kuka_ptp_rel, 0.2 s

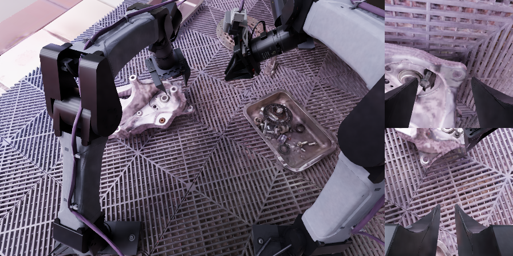R joints 6 117 104 -62 -53 -71, 415 -84 163, 5 81 -58, 100 -8 -1, 18. L joints -18 137 123 -64 -1 -41, 457 79 57, 19 -5 -98, 38 -92 12, 70. Camera 46 3 565, 44 2 -90, 2 -100 -1

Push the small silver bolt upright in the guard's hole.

R: GRIP(19.0)
L: PTP_REL {A1 -0.04, A2 0.02, A3 0.14, A4 -0.03, A5 0.06, A6 0.05}
L: GRIP(70.3)
